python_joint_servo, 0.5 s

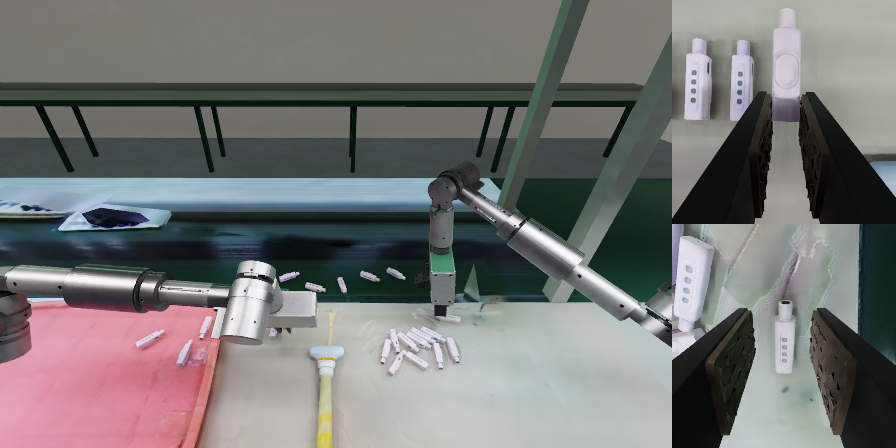R joints 157 -78 -118 -65 52 114 -37, 593 -238 46, -4 -15 -99, 98 -20 -1, 27. L joints 26 81 -25 -102 -39 92 -94, 531 114 49, 43 1 -90, 0 -100 -1, 13. Torso joints 85. Base. Camera 78 1 615, 83 0 -55, 1 -100 0
right.servo_j([2.735, -1.360, -2.057, -1.129, 0.902, 1.995, -0.638])
right.gripper.move(0.027)
left.servo_j([0.454, 1.418, -0.431, -1.776, -0.689, 1.599, -1.649])
left.gripper.move(0.013)
torso.move(0.085)
base.move(0.000, 0.000, 0.000)

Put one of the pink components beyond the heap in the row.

right.servo_j([2.689, -1.390, -2.016, -1.110, 0.827, 1.972, -0.671])
right.gripper.move(0.028)
left.servo_j([0.479, 1.427, -0.400, -1.750, -0.657, 1.559, -1.654])
left.gripper.move(0.011)
